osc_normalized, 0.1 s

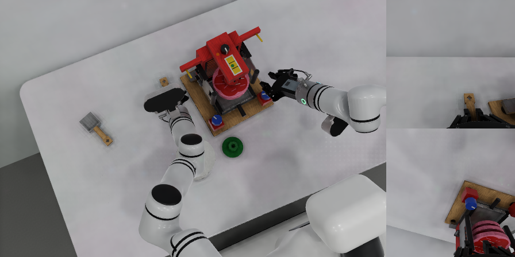R 418 -99 164, 61 23 -76, -39 92 -4, 26. L 541 128 36, 67 -11 -73, -8 -99 8, 15. Camera 124 261 1420, 21 -10 -97, -44 -90 0

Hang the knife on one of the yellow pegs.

[-0.044, -0.044, -0.053, -0.085, 0.071, 0.258, 0.15, -0.069, -0.002, 0.130, 0.009, 0.008, -0.051, 1.00]
